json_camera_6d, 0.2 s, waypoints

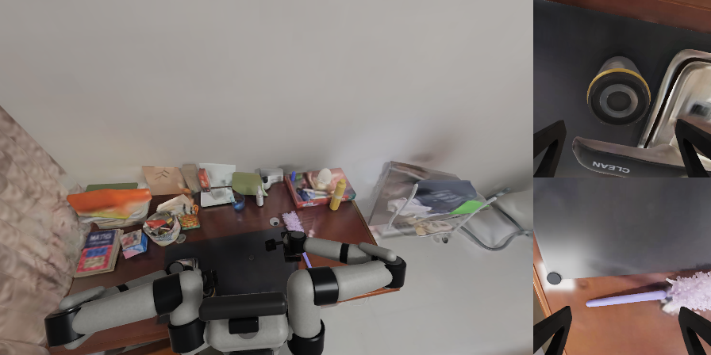R 103 334 1034, 0 64 77, -10 -76 64, 89. L -266 473 984, 0 65 76, -94 26 -22, 89. Camera 1178, -1 -65 -76
{"right": {"position": [0.103, 0.334, 1.034], "rotation": [-0.995, 0.076, -0.067, -0.101, -0.765, 0.636], "gripper": 0.089}, "left": {"position": [-0.266, 0.473, 0.984], "rotation": [0.341, 0.709, -0.617, -0.940, 0.261, -0.220], "gripper": 0.089}}

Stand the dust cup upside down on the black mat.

{"right": {"position": [0.103, 0.334, 1.034], "rotation": [-0.995, 0.076, -0.066, -0.101, -0.765, 0.636], "gripper": 0.089}, "left": {"position": [-0.264, 0.496, 1.010], "rotation": [0.345, 0.701, -0.624, -0.939, 0.267, -0.219], "gripper": 0.089}}
